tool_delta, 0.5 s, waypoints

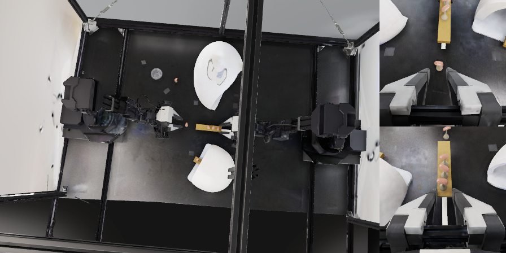R 115 1450 205, -80 60 9, 10 -2 99, 23. L -54 1440 229, 77 63 -6, -7 -1 -100, 24. Camera 1488, -1 99 15, 100 1 0

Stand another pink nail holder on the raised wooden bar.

R500500500500500500477 L501501532501500500501
